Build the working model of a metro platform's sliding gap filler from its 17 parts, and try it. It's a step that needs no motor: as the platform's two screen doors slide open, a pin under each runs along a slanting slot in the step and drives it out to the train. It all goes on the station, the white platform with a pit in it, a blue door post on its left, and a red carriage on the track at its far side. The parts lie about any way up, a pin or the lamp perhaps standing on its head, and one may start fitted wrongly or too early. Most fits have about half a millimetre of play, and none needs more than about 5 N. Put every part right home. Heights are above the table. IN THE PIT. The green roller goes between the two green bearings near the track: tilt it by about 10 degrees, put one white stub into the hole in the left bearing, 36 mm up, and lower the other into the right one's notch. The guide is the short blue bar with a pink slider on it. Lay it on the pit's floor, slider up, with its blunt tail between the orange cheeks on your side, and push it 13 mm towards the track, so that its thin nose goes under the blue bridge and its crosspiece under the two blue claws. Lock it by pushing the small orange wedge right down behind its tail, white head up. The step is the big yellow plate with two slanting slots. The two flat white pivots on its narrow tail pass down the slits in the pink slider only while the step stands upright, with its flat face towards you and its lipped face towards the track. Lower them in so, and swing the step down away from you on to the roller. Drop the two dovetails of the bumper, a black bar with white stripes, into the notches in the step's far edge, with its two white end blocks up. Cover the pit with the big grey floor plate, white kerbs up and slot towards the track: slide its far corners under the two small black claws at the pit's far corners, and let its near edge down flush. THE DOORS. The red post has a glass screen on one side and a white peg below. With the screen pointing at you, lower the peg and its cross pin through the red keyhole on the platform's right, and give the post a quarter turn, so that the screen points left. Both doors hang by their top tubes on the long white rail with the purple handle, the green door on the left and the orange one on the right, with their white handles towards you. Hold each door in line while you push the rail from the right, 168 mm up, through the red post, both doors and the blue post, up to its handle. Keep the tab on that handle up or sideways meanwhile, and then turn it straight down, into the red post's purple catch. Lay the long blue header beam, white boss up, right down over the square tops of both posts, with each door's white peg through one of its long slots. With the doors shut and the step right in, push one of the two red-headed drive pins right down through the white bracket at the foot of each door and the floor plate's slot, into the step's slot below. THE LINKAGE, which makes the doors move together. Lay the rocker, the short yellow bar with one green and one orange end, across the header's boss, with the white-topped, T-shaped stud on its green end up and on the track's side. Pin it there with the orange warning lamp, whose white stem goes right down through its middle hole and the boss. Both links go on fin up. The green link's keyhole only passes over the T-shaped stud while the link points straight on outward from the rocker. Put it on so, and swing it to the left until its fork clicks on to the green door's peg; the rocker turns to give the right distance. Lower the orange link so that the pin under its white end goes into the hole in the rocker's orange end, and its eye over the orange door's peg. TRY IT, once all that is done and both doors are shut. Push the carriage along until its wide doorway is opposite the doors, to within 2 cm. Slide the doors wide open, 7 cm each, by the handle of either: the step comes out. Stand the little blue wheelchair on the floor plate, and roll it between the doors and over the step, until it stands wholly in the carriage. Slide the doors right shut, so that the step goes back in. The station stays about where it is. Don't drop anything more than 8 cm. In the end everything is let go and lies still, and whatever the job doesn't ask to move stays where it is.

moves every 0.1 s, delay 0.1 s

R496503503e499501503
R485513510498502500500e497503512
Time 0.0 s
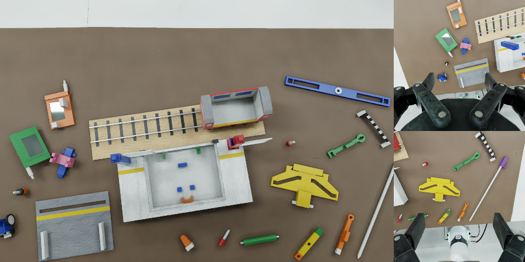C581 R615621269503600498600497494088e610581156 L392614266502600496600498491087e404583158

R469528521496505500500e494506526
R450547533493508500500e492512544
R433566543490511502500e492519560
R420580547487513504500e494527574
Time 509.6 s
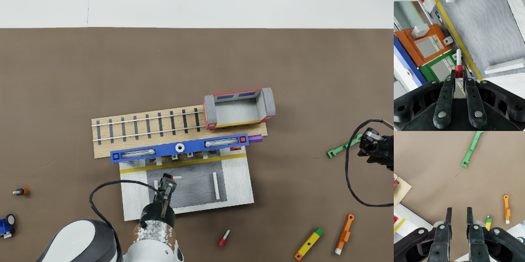C581 R602657263501600500578499437020e657598158 L485682250503579561460557429015e406580140

R500497501
hold
hold
R498501499
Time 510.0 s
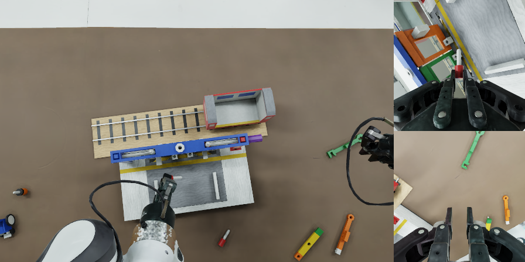C581 R603656264502600501578499437020e656597158 L485682250503579561460557429015e406580140

R498501498
R498501498
R497501498
R497501498
R497500498
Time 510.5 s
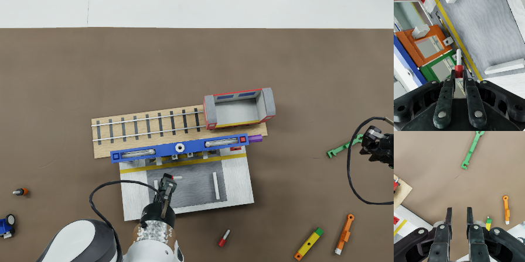C581 R603656264501600500578499437020e656597158 L485682250503579562460557429015e406580140

R497500499
R498500499
hold
hold
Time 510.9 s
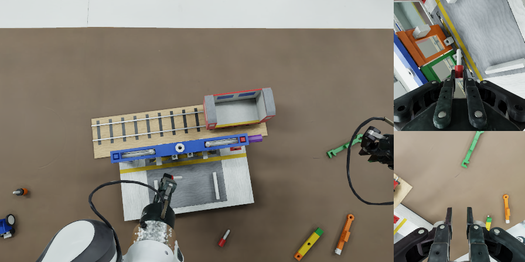C581 R602657264501600499578499437020e656597159 L485682250503579562460558429015e406580139

hold
hold
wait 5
L501493504503506505490
L502486507506512510490
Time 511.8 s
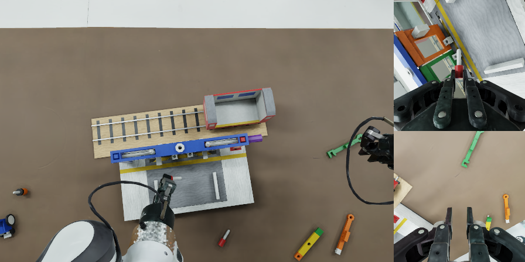C581 R602656264501600499578499437020e656597159 L485682250503578562459558429015e405580139

L505481512511523521490
L507477517515531530490
L509483521518535538490
L511489524519536543490
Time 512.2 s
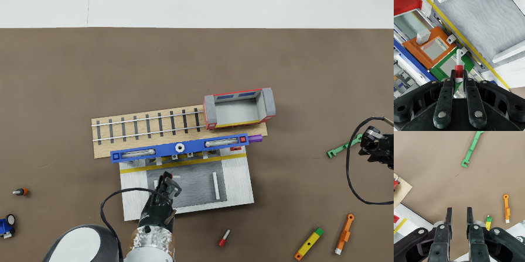C581 R602656264501600499578499437020e656597159 L485678252504572570433554448015e405580138

L513503525519534545490
L515516527518532545490
L516529527514525540490
L518537526511520534490
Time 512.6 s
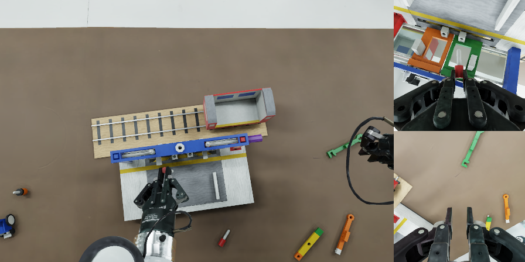C581 R602656264501600499578499437020e657598159 L485676256502556583404524486015e407580140

L516533529506512524490
L515525531503507515490
L513515528501503508490
L511507523501502504490
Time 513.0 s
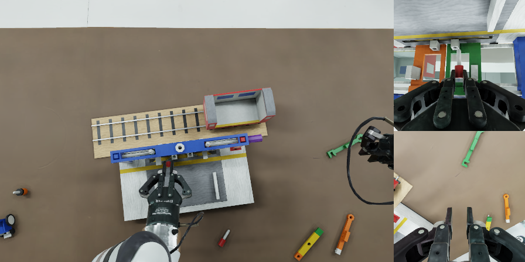C581 R602656264500600499578499437020e657598159 L487685261501551586400501501015e414581147

L510504517
L510503512
L510503510
L510504510
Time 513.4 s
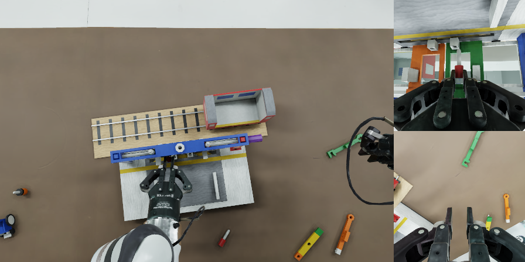C581 R602656264500600499578499437020e657598159 L487685263501550587400499501015e416582149

L509504509
L507505507
L504504504
L502502502
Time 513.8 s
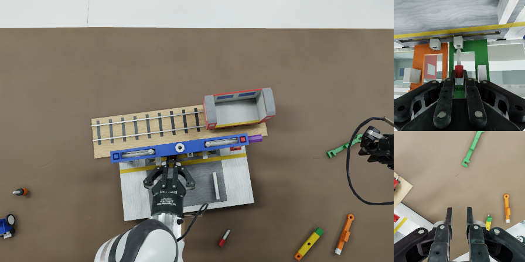C581 R602656264500600499578499437020e657598159 L489686266501550586400499502015e417582151

hold
L498497499
L498497498
L498497498
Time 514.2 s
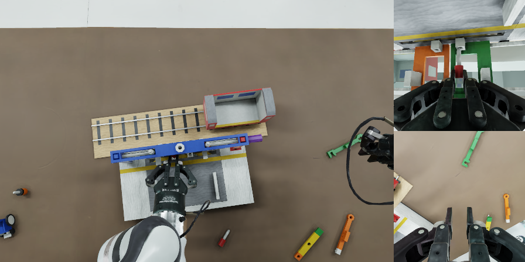C581 R602656264500600499578499437020e657598159 L490687266501550586400498502015e418582153

L498497498
L498497498
L498497498
L498497498
L498497498
L498498498
L498498497
L498499497
L497501497
L497501497
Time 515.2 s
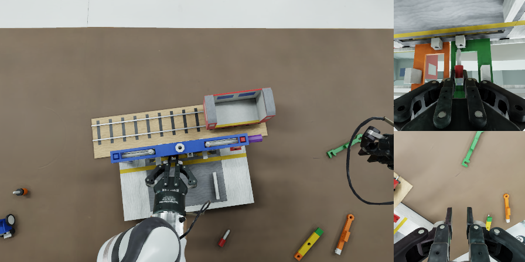C581 R602656264500600499578499437020e657598159 L490686266501550587400499502015e418582152

L498502498
L499501498
hold
hold
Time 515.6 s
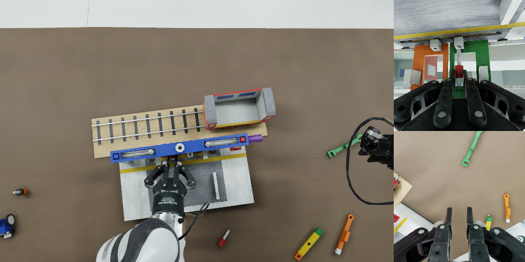C581 R602657264500600499578499437020e657598159 L489686266501550587400498502015e418582152

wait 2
L500503500
L499506500
L499505500
L499505501
L500503502
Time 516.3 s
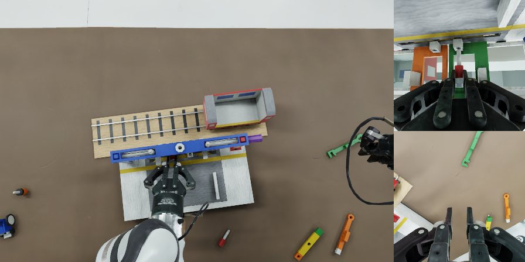C581 R602657264500600499578499437020e657598159 L488687265501550586400498502015e418582152

L501502502
L501502502
L501502502
L501503502
L501505502
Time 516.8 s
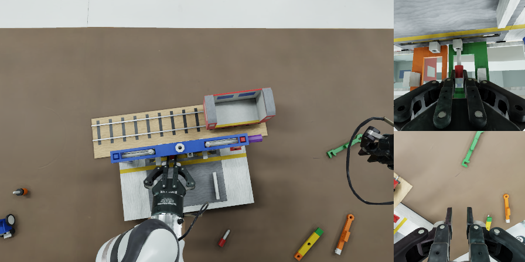C581 R602657264500600499578499437020e657598159 L488687265501550587400498502015e418582152

L501506502
L501507502
L501508502
L501509502
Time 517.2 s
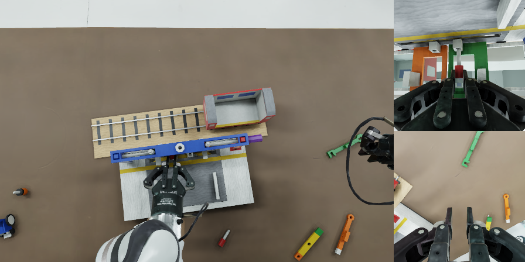C581 R602656264500600499578499437020e657598159 L488687265501550587400498502015e418582152

L501511502
L502512502
L502511502
L502511502
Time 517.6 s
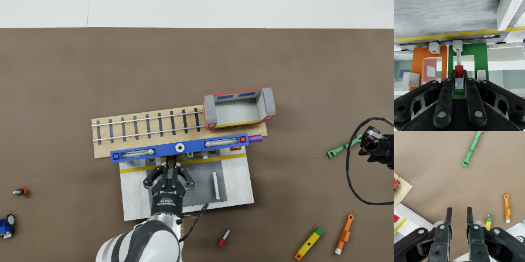C581 R602656264500600499578499437020e657598159 L488687265501549587400499502015e418582152

L502511502
L501510502
L502510502
L502510502
L502510502
L501509502
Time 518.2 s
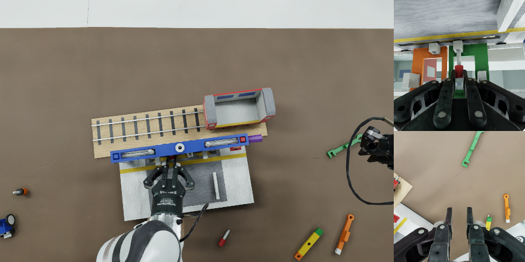C581 R602656264500600499578499437020e657598159 L488689265501550587400498502015e418582153

L502504503
L503497504
L503493504
L503492503
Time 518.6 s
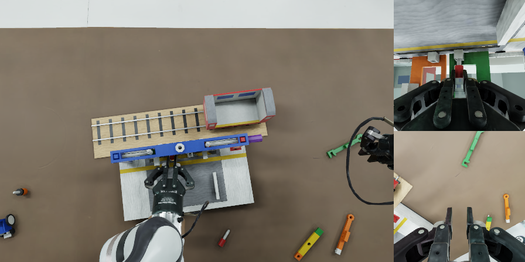C581 R602656264500600499578499437020e657598159 L488691265500551586400498501015e419583154

L502494501
L501496500
L501496499
L501496499
L501497499
L501497499
L501497499
L501497499
L500497499
L500498499
L499498499
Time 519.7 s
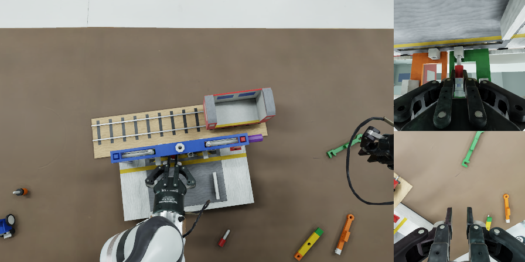C581 R602656264500600499578499437020e657598159 L489690266501550586400499502015e419583154

hold
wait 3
L500501499499500500490
L500502499498500500490
L501504499497500500490
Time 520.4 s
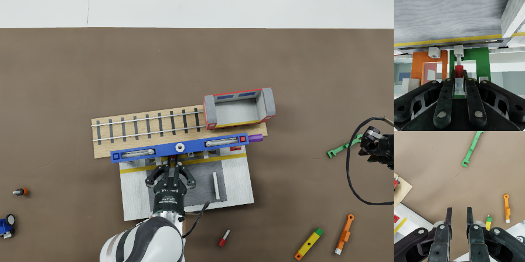C581 R602656264501600499578499437020e657598159 L489690266501550587400499502015e419583154

L501506499496500500490
L501508499495499500490
L500509499494498500490
L499509499495498500490
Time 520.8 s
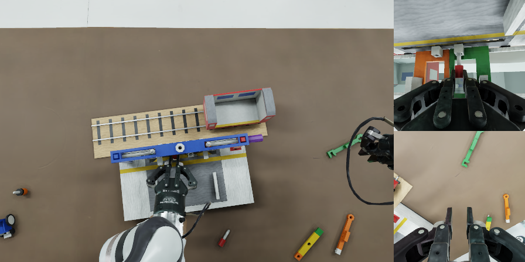C581 R602656264501600499578499437020e657598159 L490689265502551586400499503015e419583154

L499509499496498500490
L498509499496498500490
L498509499496498500490
L498511499496498500490
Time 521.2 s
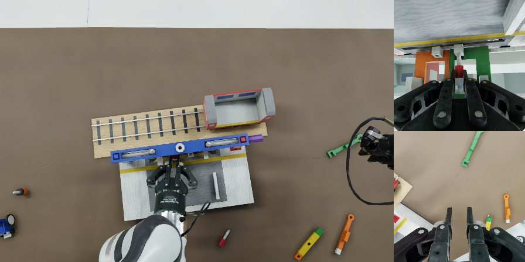C581 R602656264501600499578499437020e657598159 L490690265501553585400498503015e419583154

L499511500
L499512501
L499513501
L499515501
L499516501
L499517502
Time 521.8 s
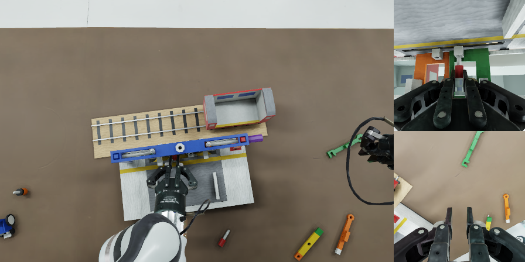C581 R602656264501600499578499437020e657598159 L490690265501554584400499502015e419583154

L499517502
L499517502
L499517502
L499516502
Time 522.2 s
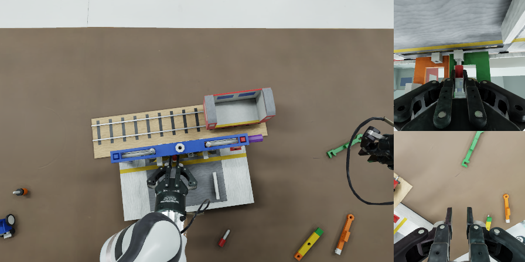C581 R602656264501600499578499437020e657598159 L490692265501554584400498502015e420583155

L499515502
L499515502
L499515502
L499515502
L499515502
L499515502
L499515502
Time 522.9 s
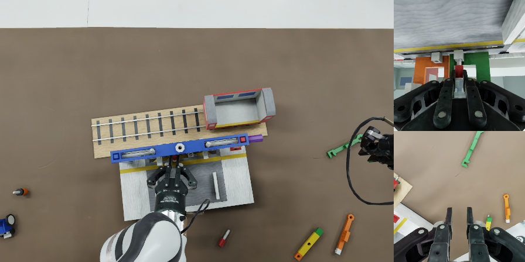C581 R602656264501600499578499437020e657598159 L490692265501554584400499502015e420583155

L499515502
L499515502
L499515502
L500515502
L499515502
L500510501
L500506501500500500490
L500502501
L500498500
L500498500
L500498500
L500499501
L499500502
L499502502
L500503502
L500505502
L500507502
L500509502
L500511502
L500513502
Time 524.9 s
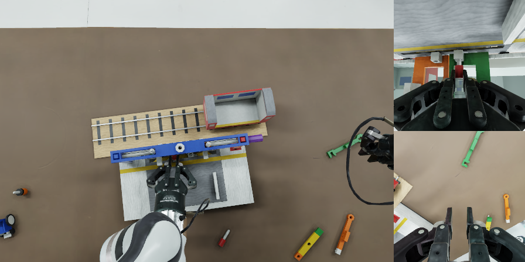C581 R602656264500600499578499437020e657598159 L489692265501554584400499502015e420583155

L501514501
L501512500
L502508500
L502505500
